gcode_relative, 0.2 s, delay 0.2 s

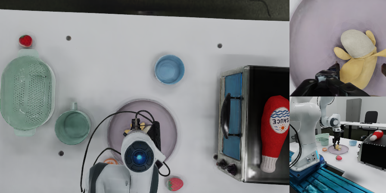R 400 18 27, 0 0 -100, -100 -7 0, 69. Camera 506 20 1039, 4 -3 -100, 2 -100 3

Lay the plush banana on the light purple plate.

G91 G1 X-0.6 Y0.4 Z36.4 A0.1 B-0.1 C0.0 S83.2
